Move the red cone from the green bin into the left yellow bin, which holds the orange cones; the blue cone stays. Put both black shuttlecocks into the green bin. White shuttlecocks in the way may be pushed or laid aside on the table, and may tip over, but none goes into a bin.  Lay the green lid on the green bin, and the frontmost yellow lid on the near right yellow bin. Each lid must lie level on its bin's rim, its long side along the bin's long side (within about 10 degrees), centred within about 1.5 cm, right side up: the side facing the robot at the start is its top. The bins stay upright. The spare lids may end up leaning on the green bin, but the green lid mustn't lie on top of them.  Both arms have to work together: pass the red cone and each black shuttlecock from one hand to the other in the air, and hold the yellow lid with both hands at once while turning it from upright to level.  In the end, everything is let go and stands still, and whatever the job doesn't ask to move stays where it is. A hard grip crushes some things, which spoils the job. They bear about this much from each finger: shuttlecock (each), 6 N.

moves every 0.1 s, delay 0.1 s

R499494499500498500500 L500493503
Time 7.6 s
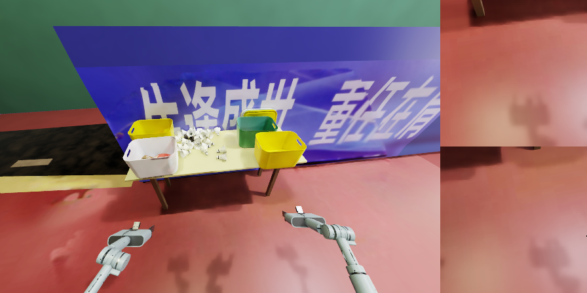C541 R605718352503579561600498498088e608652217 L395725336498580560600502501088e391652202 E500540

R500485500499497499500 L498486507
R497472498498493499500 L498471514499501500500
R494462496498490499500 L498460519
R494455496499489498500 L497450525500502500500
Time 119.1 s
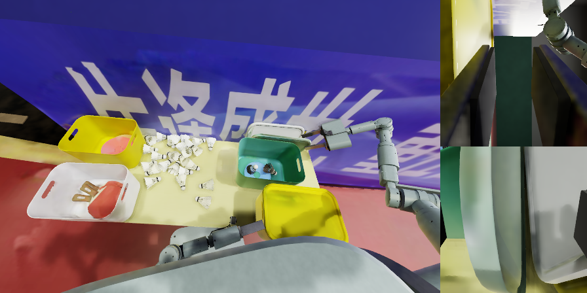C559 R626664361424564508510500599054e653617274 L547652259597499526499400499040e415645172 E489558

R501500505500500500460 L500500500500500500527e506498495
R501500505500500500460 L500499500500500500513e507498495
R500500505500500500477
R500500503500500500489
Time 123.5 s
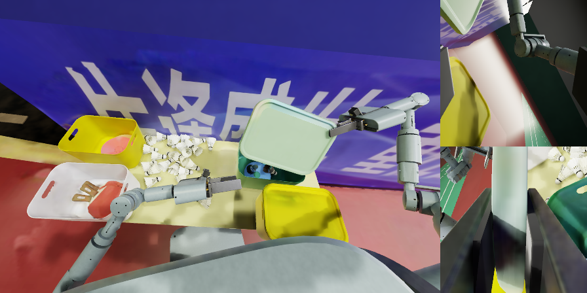C559 R605603330408531475500562579012e661612271 L521616288599494513501413451067e399648210 E489558

L504506525511505502500e491494543
L502504539515505502500e487489559
L498499550517504502500e485482567
L494493556517503502500e485477567
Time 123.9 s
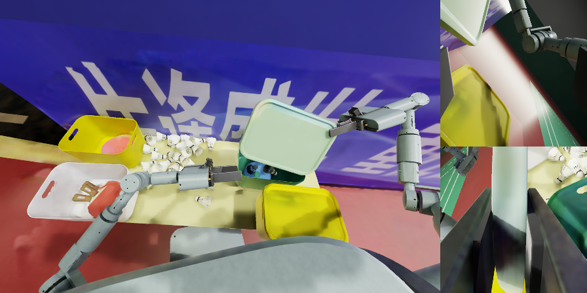C559 R605603329408531475500562579012e661612271 L522618302600495505499425434067e395644228 E489558

L490486556516501501500e487474561
L490484548513500500500e489476548
L493488531508500500500e494484530
L497494513e498493512
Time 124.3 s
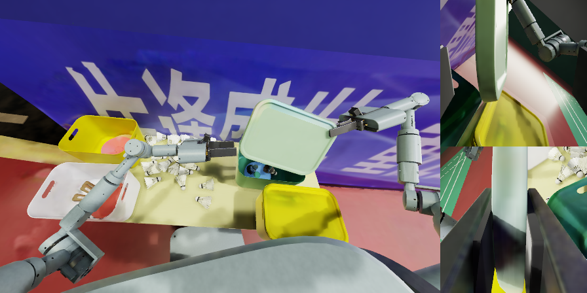C559 R605603329408531475500562579012e661612271 L519613321600495503499439421067e391636247 E489558

L499498503
hold
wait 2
L513499500e507500503
L535496500e521498510
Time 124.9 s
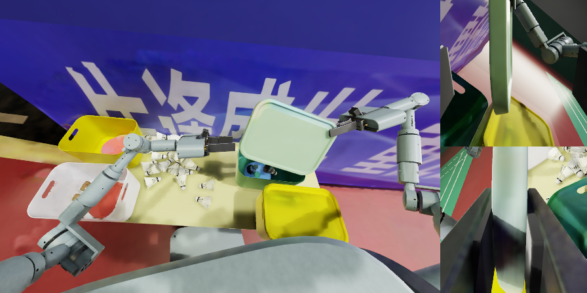C559 R605603329408531475500562579012e661612271 L520612322600494503499439420067e393635250 E489558

L539494499e524497511
L521495498e513498506
L505499499
hold
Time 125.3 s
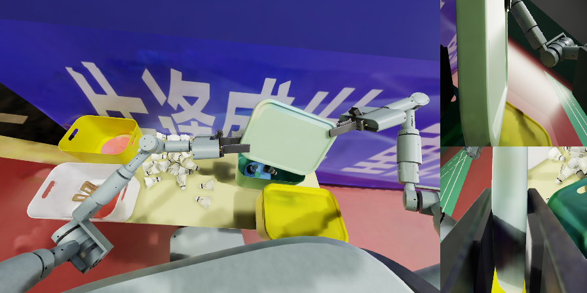C559 R605603329408531475500562579012e661612271 L531611321600494503498440420067e398634253 E489558

hold
hold
L500500500500500500460
L500499500500500500460
L500500500500500500460
